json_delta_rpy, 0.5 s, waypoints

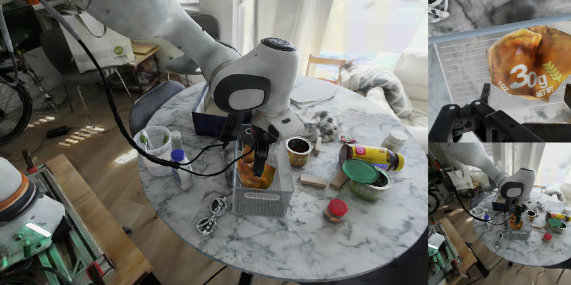R 531 -362 81, -2 1 -100, 89 45 -1, 85. Camera 154 -572 571, 50 53 -69, 69 -72 -5

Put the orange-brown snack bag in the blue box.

{"arm": {"position": {"x": 3.0, "y": -2.8, "z": -28.8}, "rotation": {"roll": -0.3, "pitch": -0.9, "yaw": 0.6}, "grip": 0.34}}
